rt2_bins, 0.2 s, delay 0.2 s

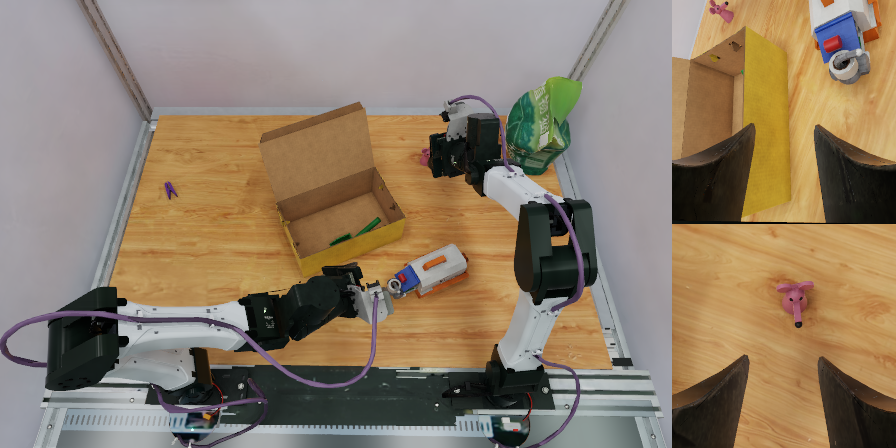R 511 -223 99, 76 28 -58, 33 -94 -3, 57. L 184 -17 149, 60 -70 -38, -73 -29 -62, 45. Camera -162 10 956, 50 2 -87, 1 -100 -1

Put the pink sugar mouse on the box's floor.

0 135 128 119 128 127 132 90 140 148 134 123 135 145 121
